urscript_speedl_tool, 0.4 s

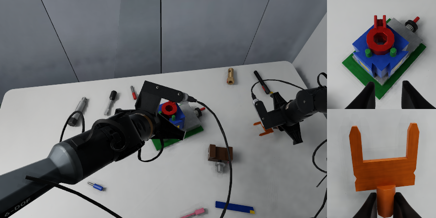R 371 653 376, 5 96 27, -27 -24 93, 15. L -13 490 295, 25 76 60, 93 -1 -37, 26. Camera 710, 0 83 55, 100 0 0

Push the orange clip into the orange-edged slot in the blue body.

speedl(in_tool([0.086, 0.107, -0.013, 0.02, 0.04, -0.08]), a=5) # right
rq_move(255) # right
speedl(in_tool([-0.043, -0.033, -0.019, -0.20, 0.27, 0.26]), a=5) # left
rq_move(255) # left
